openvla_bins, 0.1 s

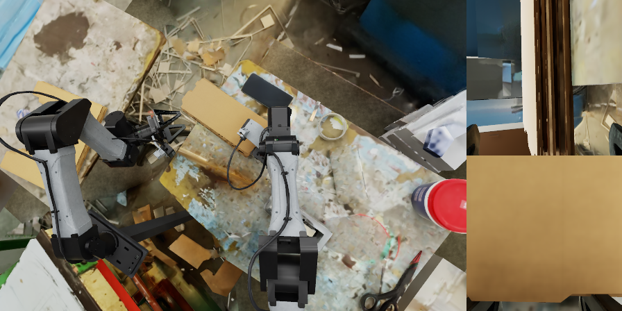R 98 -30 795, -11 -6 99, 58 -81 2, 55. L -179 -112 823, 92 -37 14, -2 31 95, 91. Camera 807, -15 -12 -98

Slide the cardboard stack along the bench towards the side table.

123 126 129 128 128 131 144 128 128 128 128 128 128 238
